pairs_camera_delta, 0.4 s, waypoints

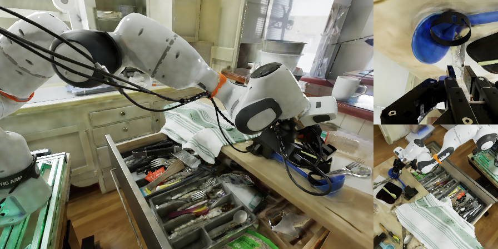R 410 100 549, 66 66 35, -13 -35 93, 19. Camera 417, 4 -89 -45

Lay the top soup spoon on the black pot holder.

position x=-180 y=+21 z=-18 rotation rx=-3.8 ry=-19.9 rz=+16.7 grip=-1
